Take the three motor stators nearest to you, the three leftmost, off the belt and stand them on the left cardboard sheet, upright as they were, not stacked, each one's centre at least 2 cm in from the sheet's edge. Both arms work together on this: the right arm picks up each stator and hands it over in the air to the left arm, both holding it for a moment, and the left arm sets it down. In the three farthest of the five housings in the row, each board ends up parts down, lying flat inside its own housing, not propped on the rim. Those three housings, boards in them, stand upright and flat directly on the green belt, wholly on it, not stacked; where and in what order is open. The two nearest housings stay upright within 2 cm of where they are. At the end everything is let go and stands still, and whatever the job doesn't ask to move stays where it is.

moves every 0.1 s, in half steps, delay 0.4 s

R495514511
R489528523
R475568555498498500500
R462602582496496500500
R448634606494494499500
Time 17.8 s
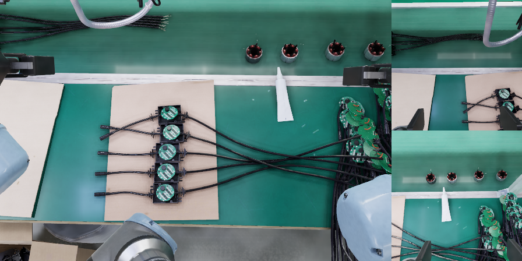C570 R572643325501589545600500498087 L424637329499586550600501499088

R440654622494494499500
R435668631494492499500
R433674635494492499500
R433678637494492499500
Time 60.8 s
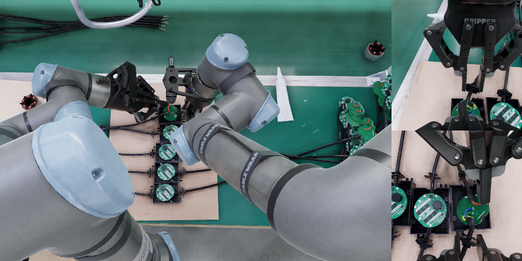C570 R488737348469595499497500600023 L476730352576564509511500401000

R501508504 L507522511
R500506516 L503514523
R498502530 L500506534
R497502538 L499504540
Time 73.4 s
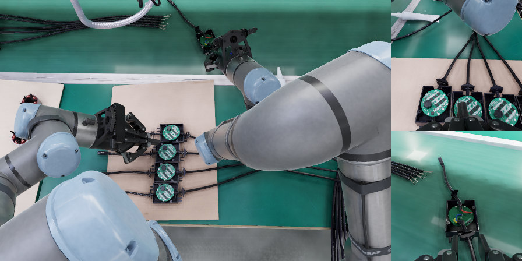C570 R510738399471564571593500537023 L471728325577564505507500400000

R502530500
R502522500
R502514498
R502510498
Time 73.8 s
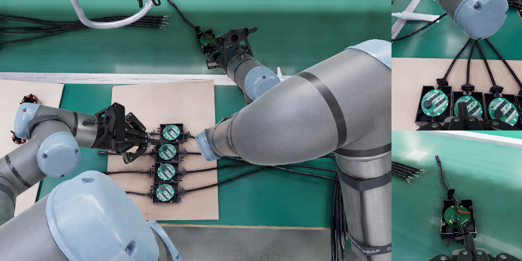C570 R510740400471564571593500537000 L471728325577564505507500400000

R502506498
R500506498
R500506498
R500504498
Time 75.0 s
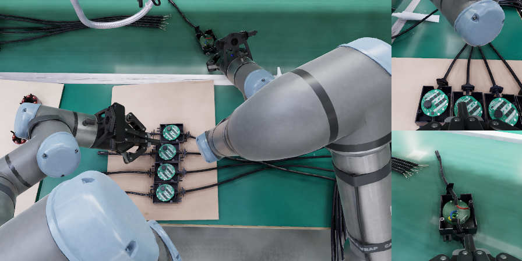C570 R510744400471564571593500537000 L471728325577564505507500400000

R478444435493454493509
R466450399489428489520
R460458370486410486520
R454464351484398484522
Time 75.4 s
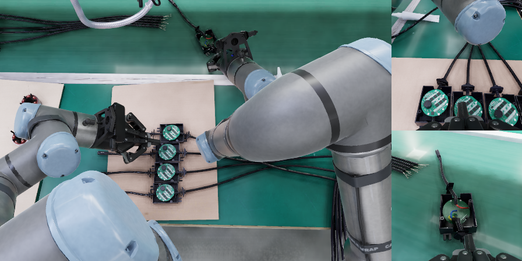C570 R510743400471564571593500538000 L471728325577564505507500400000

R453470341484392484520
R451472329483394478519
R450476320482398469516
R447478308481404457508
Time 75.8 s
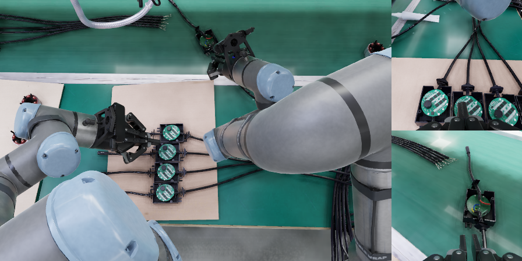C570 R507738389458569558580498560014 L471728325577564505507500400000

R445482296482408447505
R448486304485418444500
R454490317487426444500
R466492355492442455500
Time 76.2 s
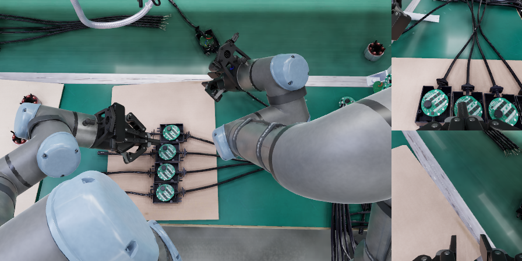C570 R501735369445578530546498589032 L471728325577564505507500400000

R476492388494456465500
R485494430497472477500
R491494459498484486500
R495496479499492492500
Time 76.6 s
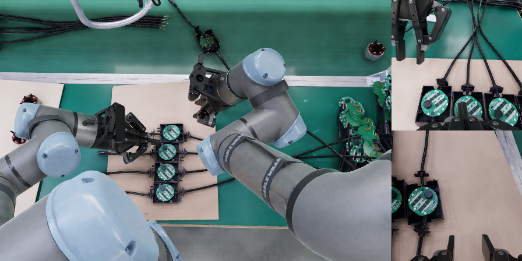C570 R494734346458590507512498599036 L471728325577564505507500400000

R497496492
R498496498
R498494502
R498494502
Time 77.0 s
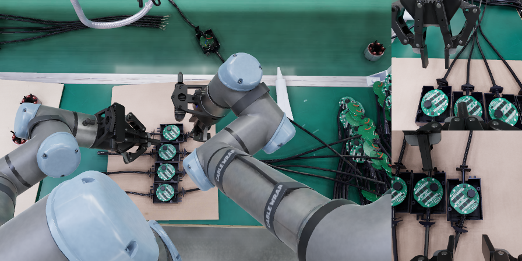C570 R492733335468595499498500600036 L471728325577564505507500400000

R498496502
hold
hold
hold
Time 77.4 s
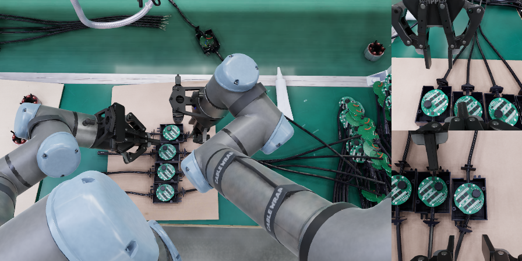C570 R492733334470595498497501600036 L471728325577564505507500400000

hold
R496516498500506500500 L500500502
R491530493500512500500 L500500504
R487548492500512500500
R483562490500510500500
R485558492
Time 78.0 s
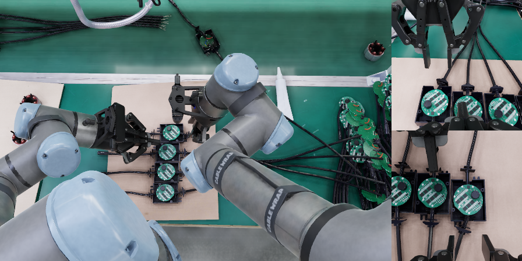C570 R492732335469595499496500600036 L471728325577564505507500400000

R487550494
R493536495498500500493
R496524498498500500493
R500514498498500500464
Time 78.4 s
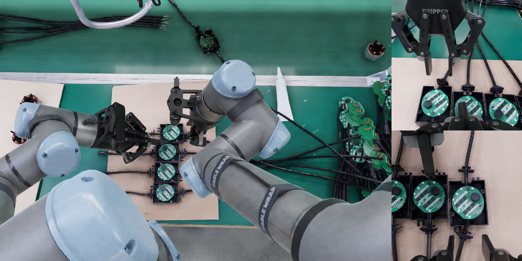C570 R490737334469595501501500600036 L471728325577564505507500400000

R500508496498500500464
R502506498500500500469
R502504498500500498471
R502494498500500498477
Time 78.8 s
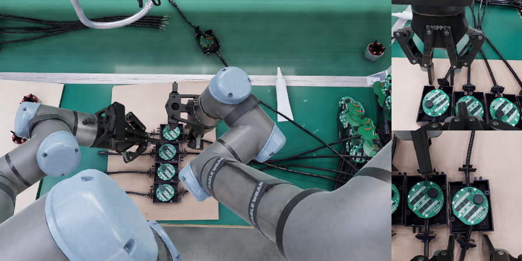C570 R489741334469595501502500600033 L471728325577564505507500400000

R502484498500500498477
R502470498498500500477
R500456498
R498452500
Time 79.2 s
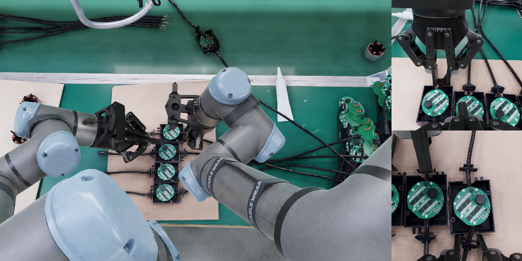C570 R489742334469595501502500600023 L471728325577564505507500400000

R498452502
R498464502
R500474502
R500484502
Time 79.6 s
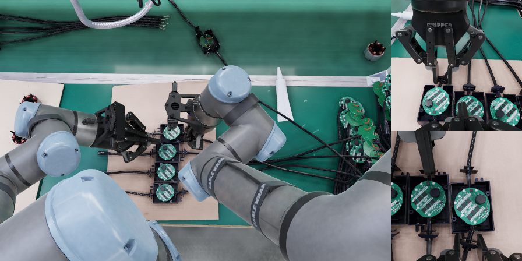C570 R489739333469595500502500600023 L471728325577564505507500400000

R500490502
R500492502
R500494502
R500494502
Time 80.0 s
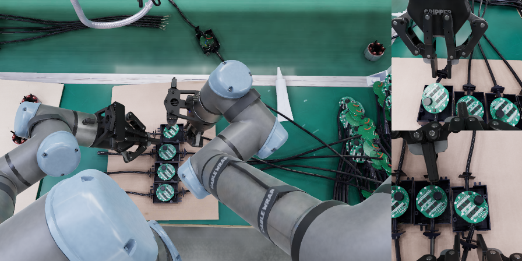C570 R489735333469595500502501600023 L471728325577564505507500400000

hold
hold
hold
hold
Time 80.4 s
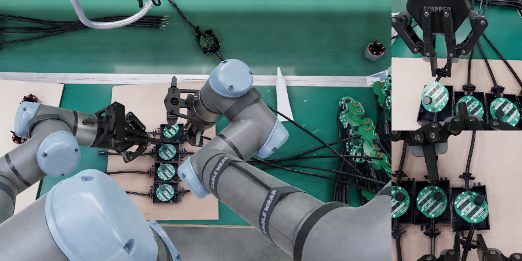C570 R489734333469595500502501600023 L471728325577564505507500400000

hold
hold
L518506500500496500500
L536514500500492500500
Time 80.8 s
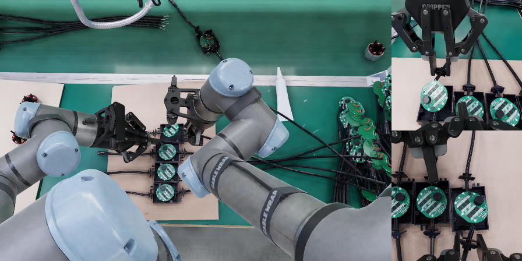C570 R489734334469595500502500600023 L471728325577564505507500400000

L554522503500490500500
L566530502500488500500
L564532506500492500500
L560536507
L540524515
L526512521
L509498525
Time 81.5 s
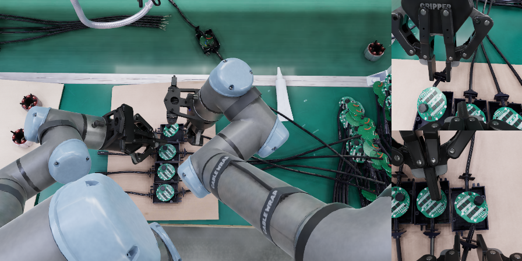C570 R489734334469595500502500600023 L476730325576564508510500401000

L499488528
L492480529
L490478531
L492480533
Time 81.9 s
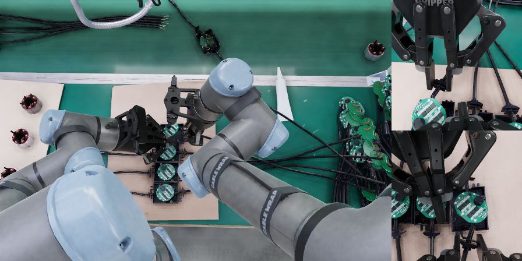C570 R489734334469595500502500600023 L482733326576564509512500401000

L494482535
L495488538
L497492540
L499498540
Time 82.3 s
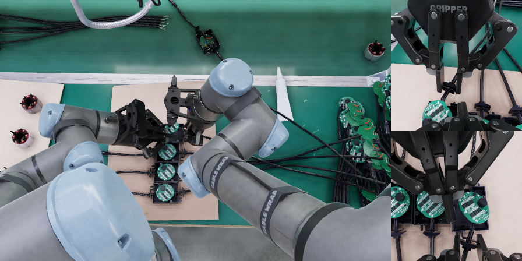C570 R489734334469595500502500600023 L481731330576564509512500401000

L501502540
L503510539
L508516535
L509520525
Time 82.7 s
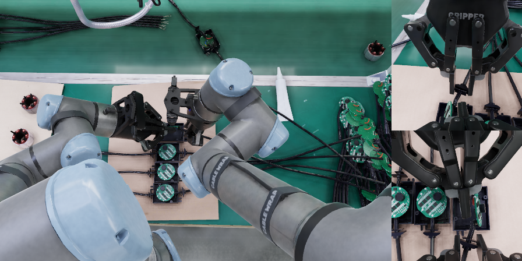C570 R489734334469595500502500600023 L481730334576564509512500401000

L512524520
L513524512
L511524507
L503506504
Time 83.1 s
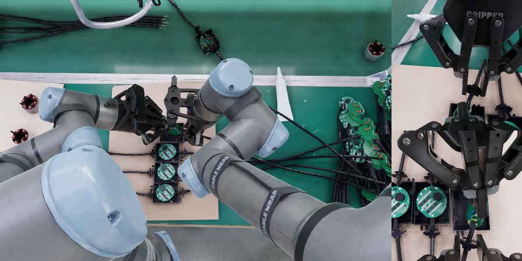C570 R489734334469595500502500600023 L481730338576564509512500401000

L496490503
L480468496
L467452490
L461452489
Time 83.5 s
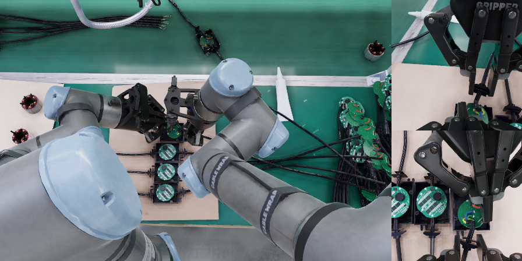C570 R489734334469595500502500600023 L482733340576564509512500401000

L461456487
L473468491
L481480494
L490488499
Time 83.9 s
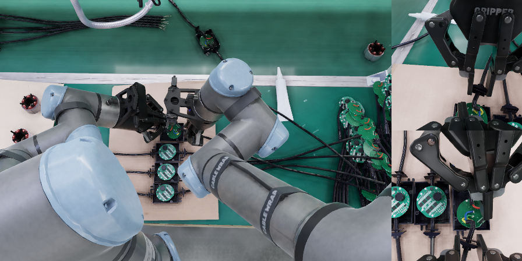C570 R489734334469595500502501600023 L481731339576564509512500401000

L494494499
L496496501
hold
hold
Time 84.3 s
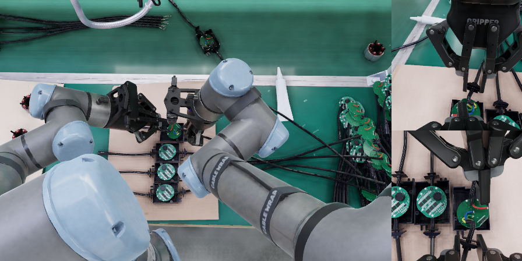C570 R489734334469595500502501600023 L477726338576564509512500401000

hold
hold
hold
hold
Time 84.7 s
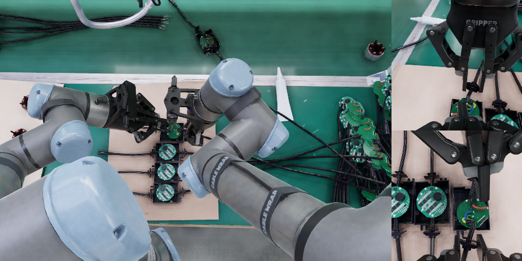C570 R489734334469595500502501600023 L477726338576564509512500401000

R500512498 L508516501500502500500
R500526498 L514530500500506500500
R500536498 L522546501500508500500
R500544496 L526558499500510500500
R500542498 L524558499500510500500
R500538498 L522556499500506500500
R500528498 L518548498
R500520498 L514544498
